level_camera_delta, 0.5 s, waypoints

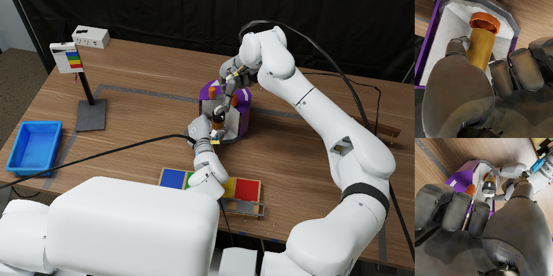R 61 854 741, -7 95 -31, 0 -31 -95, 53, tips -26 -125 246, -22 -190 246, -3 -139 141, 17 -141 135, 35 -148 125. L 38 1033 791, 45 75 49, -75 1 67, 33, tips -60 146 223, -63 196 226, -30 149 127, -9 151 124, 10 157 116. Camera 1093, 0 81 58, 100 0 0

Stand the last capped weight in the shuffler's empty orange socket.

R500501499500500499503i500501500 L502503502501500500467t500500500i500500500r500500500
